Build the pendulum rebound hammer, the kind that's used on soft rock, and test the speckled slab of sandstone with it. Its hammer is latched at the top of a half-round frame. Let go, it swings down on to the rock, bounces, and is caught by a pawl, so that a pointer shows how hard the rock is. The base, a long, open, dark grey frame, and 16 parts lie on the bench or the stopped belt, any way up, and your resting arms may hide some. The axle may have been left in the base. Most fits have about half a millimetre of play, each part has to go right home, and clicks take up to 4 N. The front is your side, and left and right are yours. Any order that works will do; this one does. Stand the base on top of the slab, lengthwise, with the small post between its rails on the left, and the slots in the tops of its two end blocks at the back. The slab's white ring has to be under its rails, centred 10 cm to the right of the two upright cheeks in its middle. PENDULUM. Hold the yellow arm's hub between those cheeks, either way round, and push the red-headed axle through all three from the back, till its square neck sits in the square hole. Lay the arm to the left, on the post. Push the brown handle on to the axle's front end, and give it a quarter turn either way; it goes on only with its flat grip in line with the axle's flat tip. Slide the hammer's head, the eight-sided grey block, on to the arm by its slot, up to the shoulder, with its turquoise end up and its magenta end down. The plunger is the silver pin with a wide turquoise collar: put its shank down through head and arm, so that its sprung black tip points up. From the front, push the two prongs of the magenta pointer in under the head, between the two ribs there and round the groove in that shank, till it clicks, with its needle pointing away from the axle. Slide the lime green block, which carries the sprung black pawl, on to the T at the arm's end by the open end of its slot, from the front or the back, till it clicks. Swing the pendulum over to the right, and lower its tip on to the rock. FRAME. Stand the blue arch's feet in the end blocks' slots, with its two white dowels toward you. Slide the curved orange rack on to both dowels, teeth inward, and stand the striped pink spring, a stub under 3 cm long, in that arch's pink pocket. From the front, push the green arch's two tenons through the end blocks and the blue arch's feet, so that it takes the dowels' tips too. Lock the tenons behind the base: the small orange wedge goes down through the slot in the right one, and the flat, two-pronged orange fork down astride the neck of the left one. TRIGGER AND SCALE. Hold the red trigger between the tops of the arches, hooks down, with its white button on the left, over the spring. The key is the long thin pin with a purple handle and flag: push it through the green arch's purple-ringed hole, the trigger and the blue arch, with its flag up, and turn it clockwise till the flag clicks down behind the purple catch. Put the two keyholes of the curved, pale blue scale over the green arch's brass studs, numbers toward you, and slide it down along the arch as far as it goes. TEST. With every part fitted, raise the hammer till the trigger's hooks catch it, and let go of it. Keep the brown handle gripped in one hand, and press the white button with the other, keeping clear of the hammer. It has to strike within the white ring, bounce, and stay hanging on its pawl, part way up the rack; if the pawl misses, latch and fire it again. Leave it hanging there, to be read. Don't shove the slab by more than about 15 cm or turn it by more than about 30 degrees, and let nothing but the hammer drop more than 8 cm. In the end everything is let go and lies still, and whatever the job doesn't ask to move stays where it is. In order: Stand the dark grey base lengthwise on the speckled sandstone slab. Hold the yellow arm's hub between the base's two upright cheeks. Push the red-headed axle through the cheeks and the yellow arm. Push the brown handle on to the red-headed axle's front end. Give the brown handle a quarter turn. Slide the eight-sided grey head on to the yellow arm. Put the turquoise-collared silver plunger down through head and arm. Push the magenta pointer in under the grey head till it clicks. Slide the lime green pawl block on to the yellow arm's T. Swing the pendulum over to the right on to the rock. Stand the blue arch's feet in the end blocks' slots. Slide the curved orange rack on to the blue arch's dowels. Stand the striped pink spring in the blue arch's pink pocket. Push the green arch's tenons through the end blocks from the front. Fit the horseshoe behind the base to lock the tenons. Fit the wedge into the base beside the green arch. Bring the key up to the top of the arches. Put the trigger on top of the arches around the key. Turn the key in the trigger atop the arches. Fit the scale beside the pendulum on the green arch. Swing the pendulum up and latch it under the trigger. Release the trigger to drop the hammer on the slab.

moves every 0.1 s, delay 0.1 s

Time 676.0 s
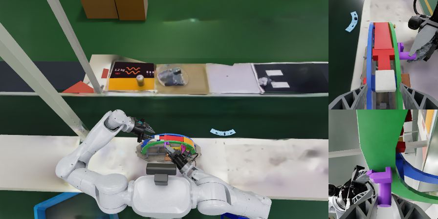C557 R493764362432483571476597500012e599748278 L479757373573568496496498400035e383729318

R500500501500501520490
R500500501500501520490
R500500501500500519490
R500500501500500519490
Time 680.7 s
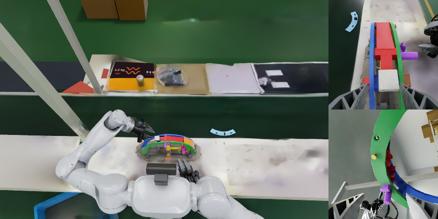C557 R519778347463465586460590519045e591750259 L479757373573568496496498400035e383729318

R512505502499503494500
R511505502499503494500
R513505503499503493500e503493495
R514505504499504492500e503493495
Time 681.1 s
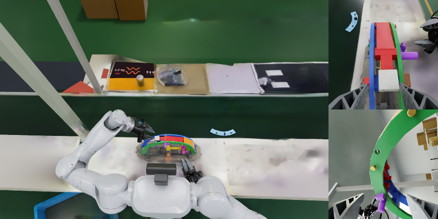C557 R524780348464470588469593519045e593748259 L479757373573568496496498400035e383729318

R514505504499504492500
R512505503499503493500
R513505504500503493500
R514505504499503493500
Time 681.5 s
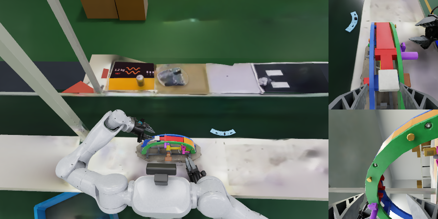C557 R529782349466474590479596520045e595745258 L479757373573568496496498400035e383729318

R515506504499503492500
R514505503499503492500
R513505504499503493500
R513505504499503493500
